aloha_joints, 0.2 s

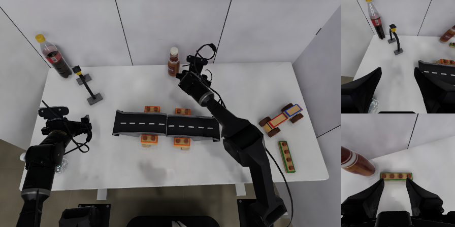R joints 32 131 -117 -38 57 64, 536 -105 85, 61 -20 -77, -32 -95 -1, 55. L joints 5 56 -45 2 33 -2, 302 334 192, 74 7 -66, 8 -100 -1, 79. Camera 2 13 852, 43 -1 -90, -2 -100 0
[0.094, 0.981, -0.789, 0.031, 0.578, -0.041, 0.79, 0.551, 2.285, -2.036, -0.657, 1.001, 1.121, 0.55]

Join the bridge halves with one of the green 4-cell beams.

[0.088, 0.980, -0.773, 0.022, 0.580, -0.048, 0.80, 0.546, 2.294, -2.024, -0.673, 0.994, 1.145, 0.56]
